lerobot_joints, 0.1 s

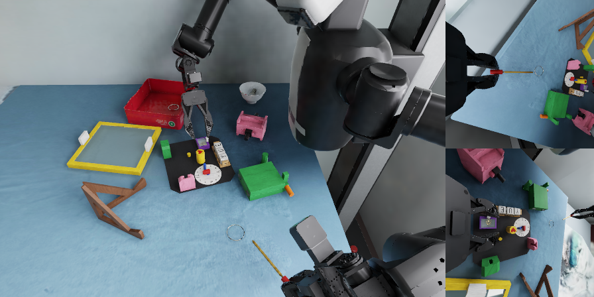R joints -122 -35 149 -104 -65 -7 37, 387 -64 66, -17 57 -80, 96 28 0, 44. L joints 86 37 69 -131 20 13 -64, 158 451 59, 25 -39 -88, -84 -54 0, 14. Camera 315 703 724, -1 -73 -68, -100 1 0
{"right_j1.pos": -121.7, "right_j2.pos": -35.3, "right_j3.pos": 149.1, "right_j4.pos": -104.3, "right_j5.pos": -64.8, "right_j6.pos": -6.6, "right_j7.pos": 37.1, "right_grip.pos": 47, "left_j1.pos": 86.1, "left_j2.pos": 37.2, "left_j3.pos": 69.3, "left_j4.pos": -131.2, "left_j5.pos": 19.8, "left_j6.pos": 13.2, "left_j7.pos": -63.9, "left_grip.pos": 15}

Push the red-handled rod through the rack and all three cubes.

{"right_j1.pos": -119.4, "right_j2.pos": -34.0, "right_j3.pos": 147.3, "right_j4.pos": -102.2, "right_j5.pos": -65.8, "right_j6.pos": -8.1, "right_j7.pos": 37.3, "right_grip.pos": 48, "left_j1.pos": 86.1, "left_j2.pos": 37.2, "left_j3.pos": 69.3, "left_j4.pos": -131.2, "left_j5.pos": 19.8, "left_j6.pos": 13.2, "left_j7.pos": -63.9, "left_grip.pos": 0}
